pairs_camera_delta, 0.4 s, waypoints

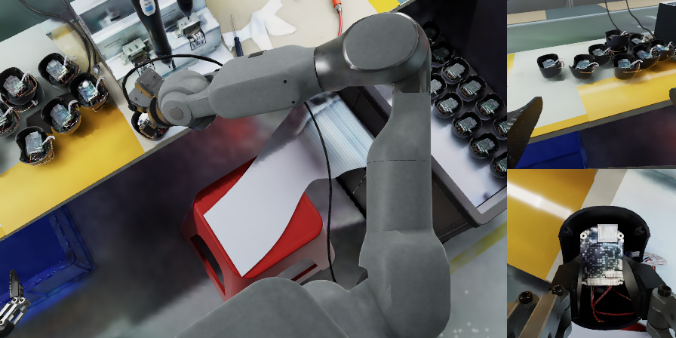R -234 -103 1144, -36 7 93, 54 -80 27, 35. L -484 195 899, -29 -78 55, 95 -29 9, 100. Camera 1089, 0 -31 -95

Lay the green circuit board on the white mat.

R: position x=+0 y=-5 z=-16 rotation rx=+0.1 ry=+0.0 rz=+0.0 grip=-11
